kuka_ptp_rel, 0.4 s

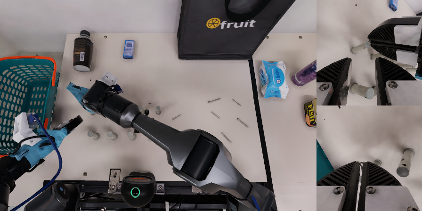R joints 57 133 -119 2 52 88, 301 219 69, 23 43 -88, -43 -76 -48, 5. L joints 38 54 -15 -65 52 57, 231 254 95, 69 -35 -64, 15 -79 60, 32. Camera 107 -24 691, 29 1 -96, 1 -100 -1

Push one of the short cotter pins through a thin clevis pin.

R: PTP_REL {A1 -0.28, A2 0.10, A3 -0.44, A4 0.73, A5 0.50, A6 -0.99}
R: GRIP(19.7)
L: GRIP(33.1)
